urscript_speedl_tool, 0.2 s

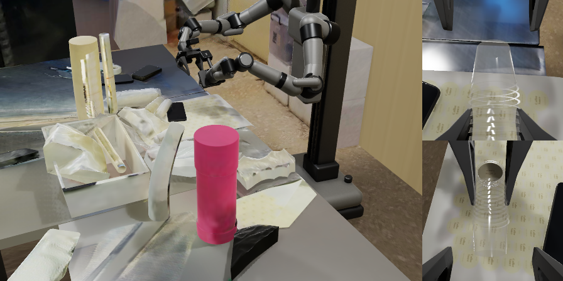R -67 839 2060, 38 59 -71, -88 -1 -47, 60. L -29 865 1995, -37 61 69, 88 0 48, 32. Base. Camera 972, 0 50 87, 100 0 0

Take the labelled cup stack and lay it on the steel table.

speedl(in_tool([-0.003, -0.005, 0.074, 0.03, 0.01, -0.01]), a=5) # right
rq_move(82) # right
speedl(in_tool([0.000, 0.000, 0.000, 0.00, 0.00, 0.00]), a=5) # left
rq_move(255) # left
set_base([0.000, 0.000, 0.00])
